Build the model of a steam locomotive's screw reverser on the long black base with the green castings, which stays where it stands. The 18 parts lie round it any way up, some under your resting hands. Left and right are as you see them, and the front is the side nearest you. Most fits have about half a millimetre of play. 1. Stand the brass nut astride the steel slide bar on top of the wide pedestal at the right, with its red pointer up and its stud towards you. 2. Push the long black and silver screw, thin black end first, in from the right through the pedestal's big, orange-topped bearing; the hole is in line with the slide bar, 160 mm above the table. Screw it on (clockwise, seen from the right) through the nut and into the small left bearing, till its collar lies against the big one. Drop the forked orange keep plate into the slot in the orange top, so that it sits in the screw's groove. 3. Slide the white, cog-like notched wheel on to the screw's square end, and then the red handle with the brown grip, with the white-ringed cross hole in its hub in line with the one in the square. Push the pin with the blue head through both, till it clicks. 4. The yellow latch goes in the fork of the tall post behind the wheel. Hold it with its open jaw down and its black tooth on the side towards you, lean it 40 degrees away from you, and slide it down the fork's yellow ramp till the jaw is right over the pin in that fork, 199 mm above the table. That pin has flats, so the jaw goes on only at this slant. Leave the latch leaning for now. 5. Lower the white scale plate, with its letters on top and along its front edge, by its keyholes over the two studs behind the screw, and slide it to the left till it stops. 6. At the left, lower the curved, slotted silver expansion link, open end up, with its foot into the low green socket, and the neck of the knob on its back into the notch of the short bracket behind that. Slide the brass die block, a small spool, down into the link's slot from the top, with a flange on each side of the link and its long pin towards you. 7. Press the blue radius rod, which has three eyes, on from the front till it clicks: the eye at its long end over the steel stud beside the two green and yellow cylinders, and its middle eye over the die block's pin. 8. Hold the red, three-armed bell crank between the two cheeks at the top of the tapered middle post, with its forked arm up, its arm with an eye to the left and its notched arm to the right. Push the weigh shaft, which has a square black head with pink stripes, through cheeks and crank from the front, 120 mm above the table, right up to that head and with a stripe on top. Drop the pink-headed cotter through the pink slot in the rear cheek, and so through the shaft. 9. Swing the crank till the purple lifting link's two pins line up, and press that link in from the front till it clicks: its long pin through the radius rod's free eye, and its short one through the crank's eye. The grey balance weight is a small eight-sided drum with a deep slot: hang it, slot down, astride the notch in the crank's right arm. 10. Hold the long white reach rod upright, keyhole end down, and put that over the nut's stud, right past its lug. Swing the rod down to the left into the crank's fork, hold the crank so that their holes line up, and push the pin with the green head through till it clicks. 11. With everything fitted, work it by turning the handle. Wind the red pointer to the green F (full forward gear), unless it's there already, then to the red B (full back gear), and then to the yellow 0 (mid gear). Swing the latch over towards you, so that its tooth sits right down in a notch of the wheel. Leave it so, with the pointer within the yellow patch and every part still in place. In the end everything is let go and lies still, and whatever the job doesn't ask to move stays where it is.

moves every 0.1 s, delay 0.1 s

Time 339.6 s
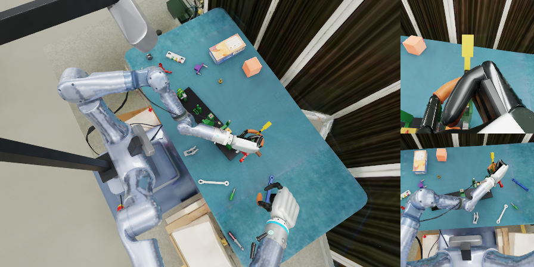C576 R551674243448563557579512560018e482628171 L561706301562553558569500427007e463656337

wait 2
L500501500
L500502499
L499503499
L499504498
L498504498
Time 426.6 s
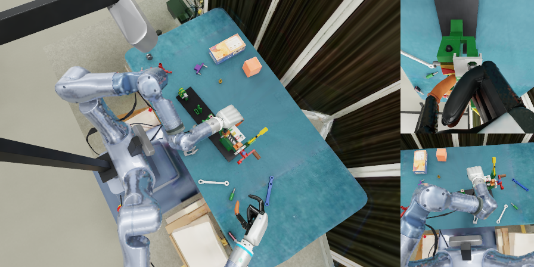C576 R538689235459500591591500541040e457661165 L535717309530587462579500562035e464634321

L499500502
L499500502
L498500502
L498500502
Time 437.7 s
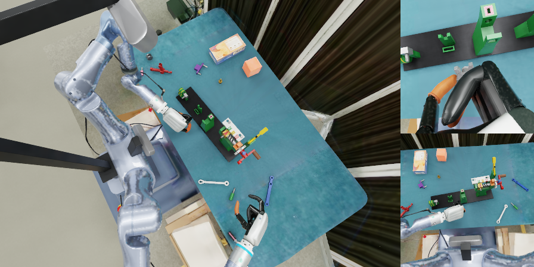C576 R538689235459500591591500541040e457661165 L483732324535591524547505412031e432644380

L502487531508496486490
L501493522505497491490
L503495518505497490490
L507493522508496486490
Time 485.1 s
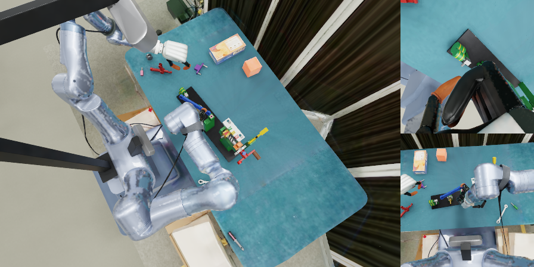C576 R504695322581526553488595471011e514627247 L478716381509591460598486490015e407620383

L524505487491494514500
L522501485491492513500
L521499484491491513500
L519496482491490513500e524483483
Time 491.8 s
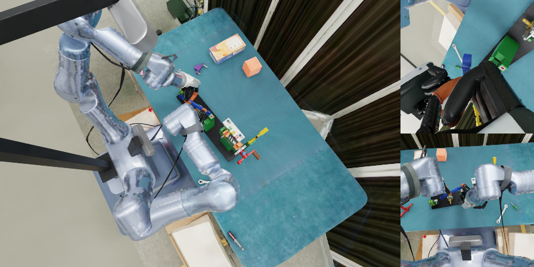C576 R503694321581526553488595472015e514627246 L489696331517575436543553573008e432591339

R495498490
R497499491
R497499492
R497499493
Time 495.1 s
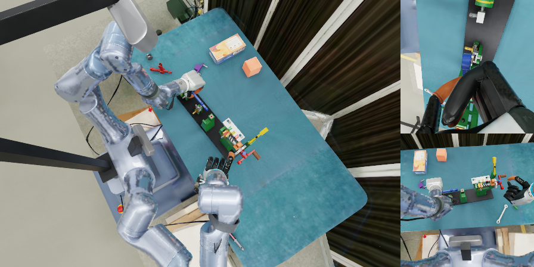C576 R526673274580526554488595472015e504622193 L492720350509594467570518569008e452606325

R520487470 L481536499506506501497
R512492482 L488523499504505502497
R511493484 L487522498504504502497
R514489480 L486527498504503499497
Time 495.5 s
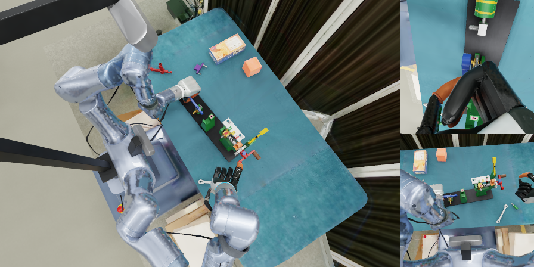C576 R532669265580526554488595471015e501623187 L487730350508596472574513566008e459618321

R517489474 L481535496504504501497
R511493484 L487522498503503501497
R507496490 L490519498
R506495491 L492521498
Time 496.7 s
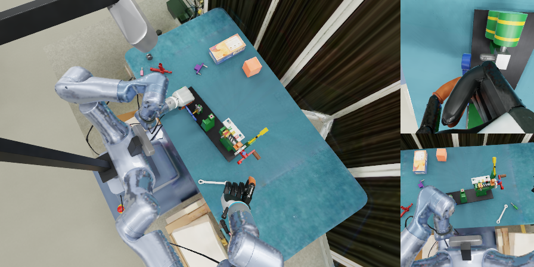C576 R539664254581526553488595471015e497623184 L479751349507597477576510564008e464644316

L501508502
L500506501
L499503500
L499502500
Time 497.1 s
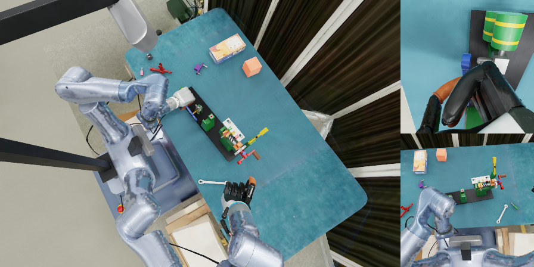C576 R539664254581526553488595472015e496622184 L480753350507597477576510564008e465646316

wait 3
L500501501
L502501503500501500497
L503501503
L503500502
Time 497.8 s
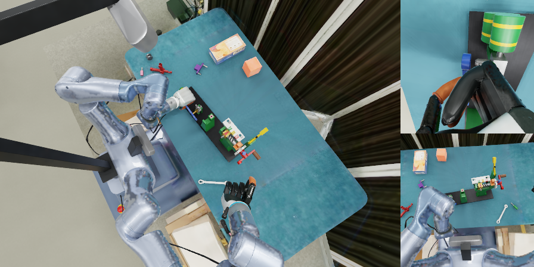C576 R539664254581526553488595472015e496622184 L480754350507597477577510563008e465646317

L502500501
L500500500
hold
L500499500
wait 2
L501499501
L501499501
L502499501
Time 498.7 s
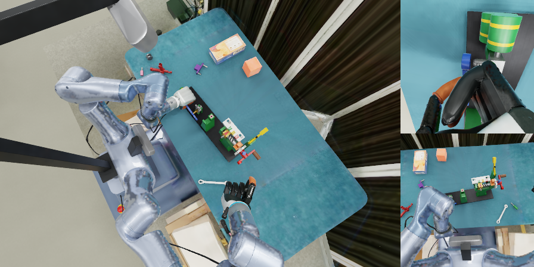C576 R539664254581526553488595472015e496622184 L481754351507597477577510563008e465646317

L502500502
L503500502
L503499502
L500500500
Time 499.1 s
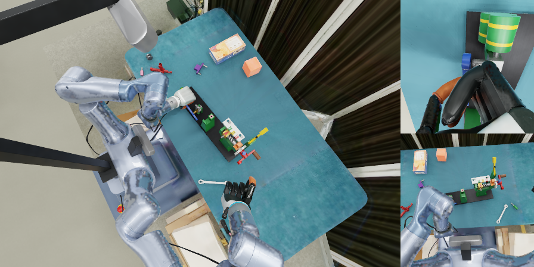C576 R539664254581526553488595472015e496622184 L481754351506597476577510563008e465646317

hold
hold
hold
hold
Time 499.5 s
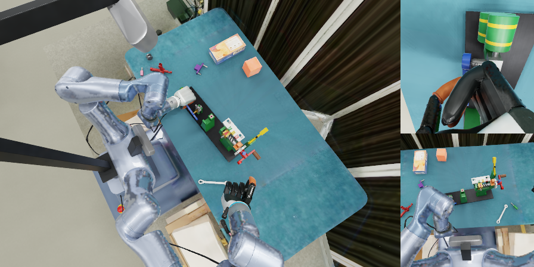C576 R539664254581526553488595472015e496622184 L481754351507597477577510563008e465646317

L501500500
L501500501
L501500501
L502500501
L503500502
L503500502
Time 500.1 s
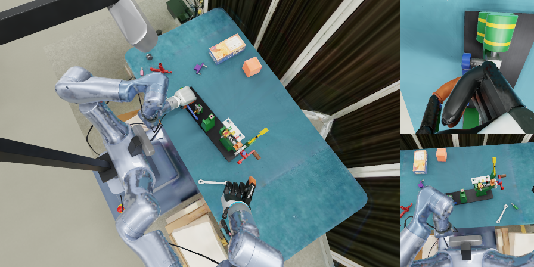C576 R539664254581526553488595472015e496622184 L481754351507597477577510563008e465646317

L503500502
L504500503
L500500500
L500500500
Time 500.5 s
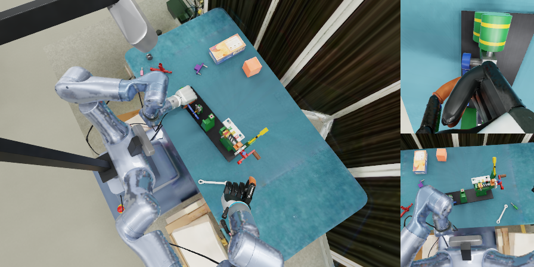C576 R539664254581526553488595472016e496622184 L482754352507597477577510563008e465646318

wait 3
L500500500
L501500501
L502500501
L502500502
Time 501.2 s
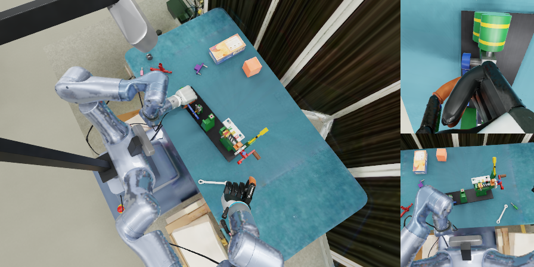C576 R539664254581526553488595472016e496622184 L483754352507597477577510563008e465646318

L503500502
L503500502
L503500502
L503500502
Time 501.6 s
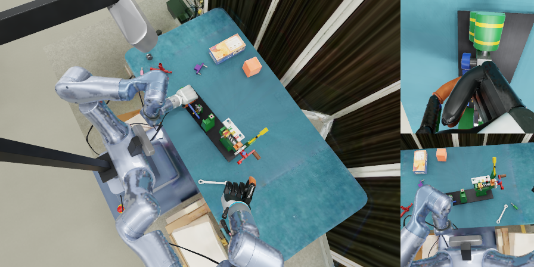C576 R539664254581526553488595472016e496622184 L484754353507597477577510563008e465645319

L503500502
L503500502
L502500502
L502500502
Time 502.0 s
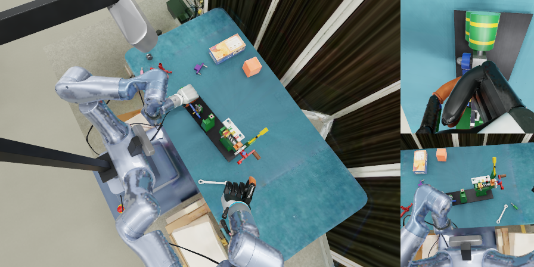C576 R539664254581526553488595472016e496622184 L485754353507597477577510563008e465645319

L502500501
L500500500
hold
L500499500
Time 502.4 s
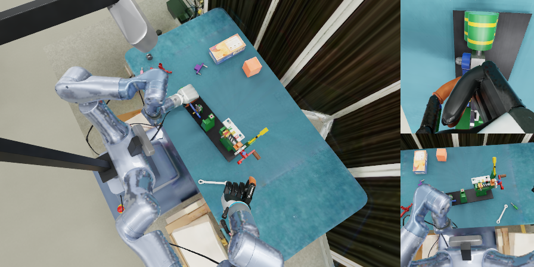C576 R539664254581526553488595472016e496622184 L485754354507597477577510563008e465645320

hold
L500499500500500500514
L500499500500500500514
L500499500500500500509
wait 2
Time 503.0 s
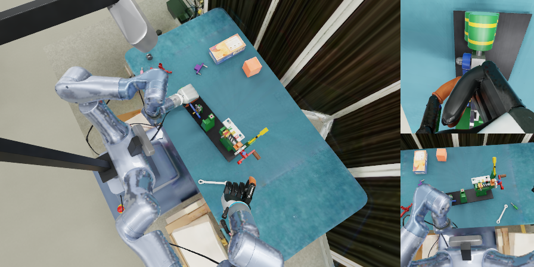C576 R539664254581526553488595472016e496622184 L485754354507597477577510563011e465644320

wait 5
L503489499
L506479498
L511465504
L513457511
L515452519500500497500
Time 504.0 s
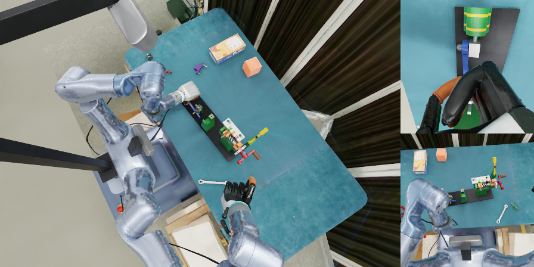C576 R539664254581526553488595472016e496622184 L487743354506597477577511563011e464633321

L514452522499500495500
L511452525500500494500
L510452526500500492500
L508452527499501491500e472463534
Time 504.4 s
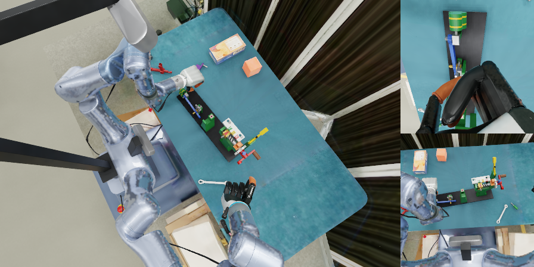C576 R539664254581526553488595472016e496622184 L492724363512596476578505562011e457615329

L506453528499501491500e466464538
L504453531499500490500
L502454531499500489500
L497456533499501488500
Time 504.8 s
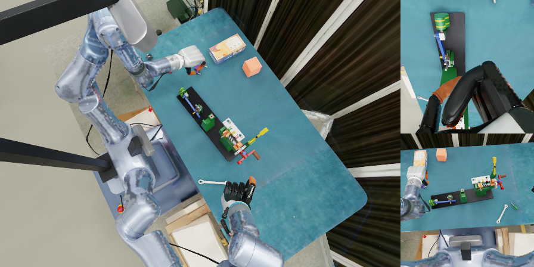C576 R539664254581526553488595472016e496622184 L495704375525594475579495561011e443601344

L493458535499501486500e436488554
L486468533500498488500e416510576
L490482520499499490500
L488482520498498491500e408551562
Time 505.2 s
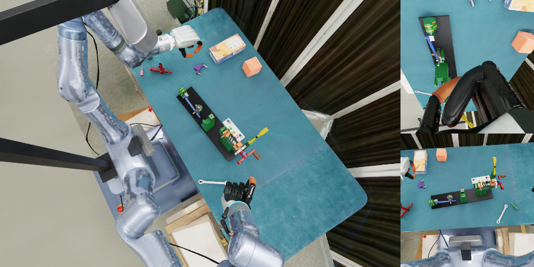C576 R539664254581526553488595472016e496622184 L492691386537589474579484559011e419600365

L490488517499501490500e403581558
L487485522499501488500e387618545
L475483532499498482500e367664514
L463480547499495476500e362677470
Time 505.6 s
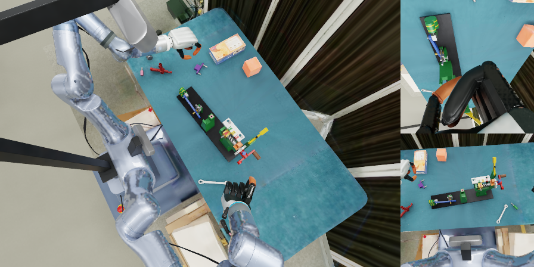C576 R539664254581526553488595472016e496622184 L491694383537587468584484552011e395622380

L454476559500490473500e376654437
L459474561502487478500e415605435
L459491546501489483500e446568432
L469512516497497487500
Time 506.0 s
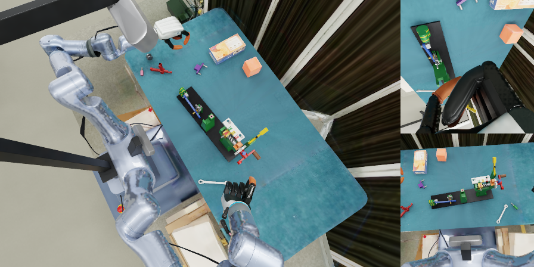C576 R539664254581526553488595472016e496622184 L479690397556577471576466555011e362665370

L472521506497500490500
L483513504498500494500
L484514502499500495500
L479520501500501494500
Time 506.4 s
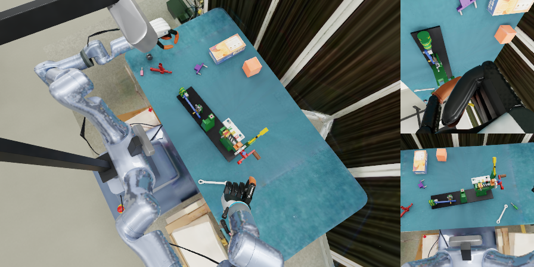C576 R539664254581526553488595472016e496622184 L470696400565569469571458556011e353676352

L472527504498500494500
L484515502499500496500
L488514500
L487516498e495495495
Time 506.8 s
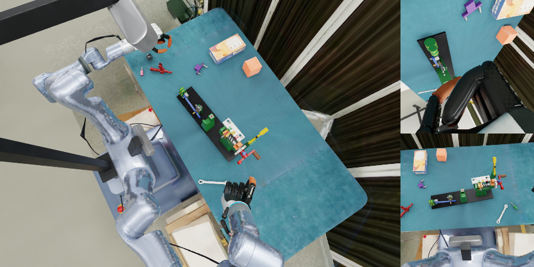C576 R539664254581526553488595472016e496622184 L462703401569565468569454556011e350678342

L484519500499499499500e494492497
L488513499496500497500
L491511499
L492509499
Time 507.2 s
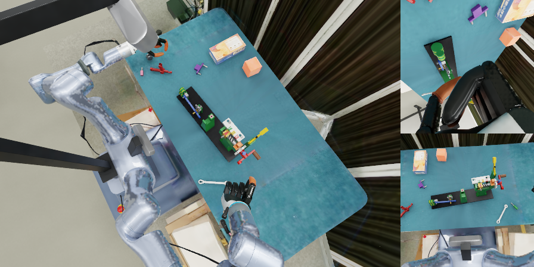C576 R539664254581526553488595472016e496622184 L457710400570564468568453556011e348677341

L493508500
L494508500
L495507499
L495507499e498495503
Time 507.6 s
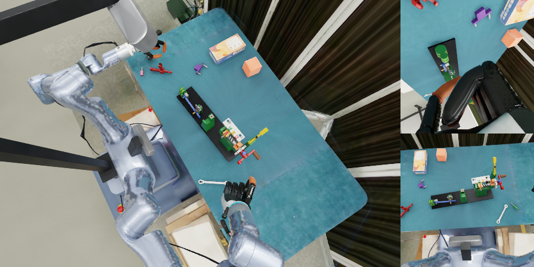C576 R539664254581526553488595472016e496622184 L454712400570564468568453556011e348676340

L495507499e498494504
L497504499
L499502500
hold
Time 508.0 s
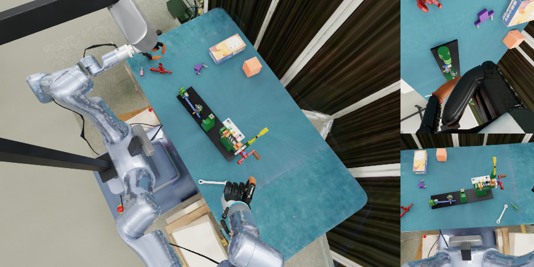C576 R539664254581526553488595472016e496622184 L453714400570564468568453556011e347675341

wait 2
L505492494497501497500
L511483488494502494500
L518475482491504490506
L521472479488504489506
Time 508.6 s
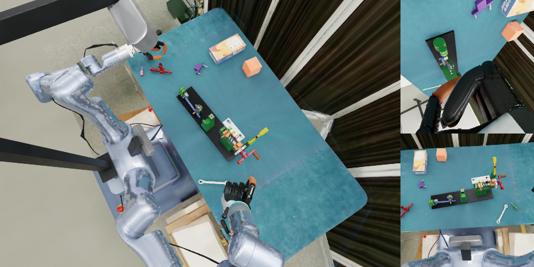C576 R539664254581526553488595472016e496622184 L456709397573557463567452558012e347675341

L520473481487503489506
L518476485485501489505
L513486492483498490506
L509492497483496492505e504508497
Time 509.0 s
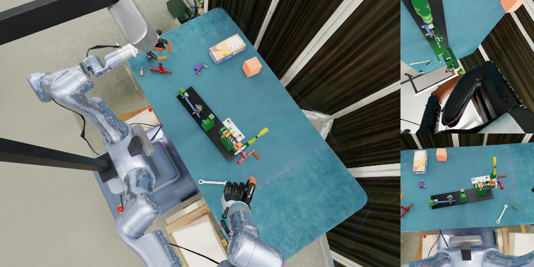C576 R539664254581526553488595472016e496622184 L464699390579536451561455566017e348676342

L502507505483493496505e504510492
L498517509482491498500
L493526513486490502500
L490528513490490504500
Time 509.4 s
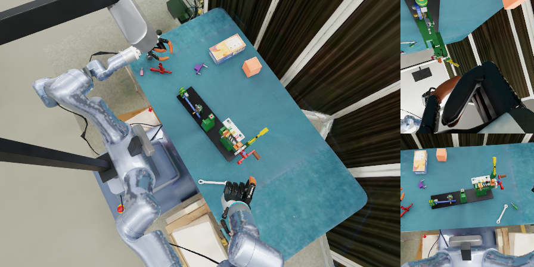C576 R539664254581526553488595472016e496622184 L464703392586521453551470580020e350680338

L488528513491491504500
L486529513493492504500
L485530512495492506500
L484531512495492507500
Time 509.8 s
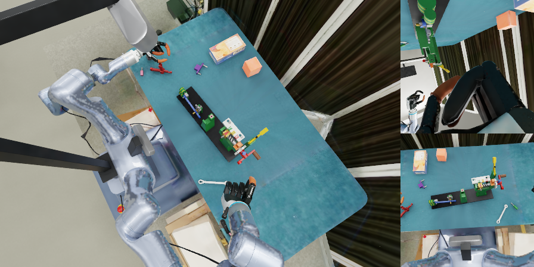C576 R539664254581526553488595472016e496622184 L459715397589522461543482589020e353686331

L490520508496495504500
L488520508497495504500
L484525509498494506500
L481530510497493508500
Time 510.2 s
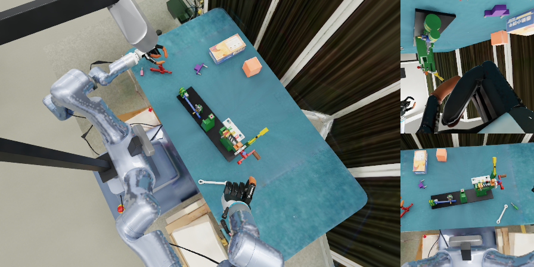C576 R539664254581526553488595472016e496622184 L454725401590527467536490593020e355689327

L488519507498495505500
L486519507498495505500
L481524509499495506500
L478529510498494508500
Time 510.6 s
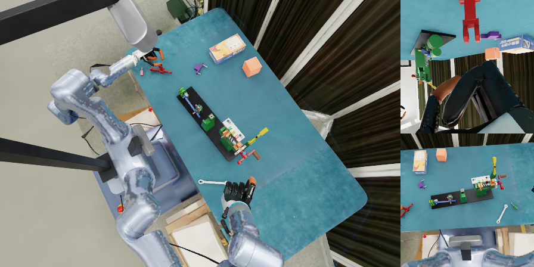C576 R539664254581526553488595472016e496622184 L448734404590535473530495595020e358692323

L486518506499496505500e509508491
L488517505499496504500
L488518506498494503500
L488520505499496505500
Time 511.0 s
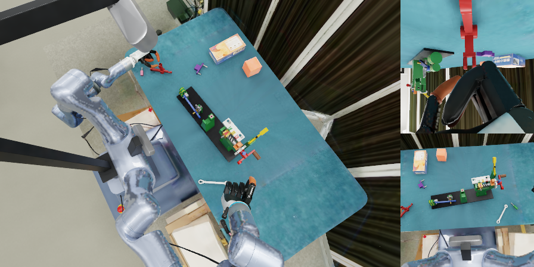C576 R539664254581526553488595472016e496622184 L441743408588542479524499597020e361695320

L491515504499497503500e505503498
L493512503500498503500
L499509501
L505507500
